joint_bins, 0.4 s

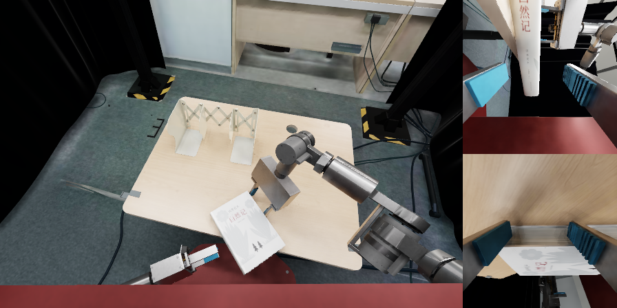R joints 141 -100 34 46 55 -82 -77, 336 -92 29, -18 29 -94, -86 -51 0, 74. L joints -71 -77 145 -53 15 -56 -90, 178 56 33, 38 -93 -1, 0 -1 100, 73. Torso joints 55. Base. Head 0 56. Camera 60 1 748, 55 0 -83, 0 -100 0

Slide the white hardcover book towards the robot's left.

132 122 126 118 130 129 121 255 127 126 128 133 128 125 129 255 128 128 128 128 128 128
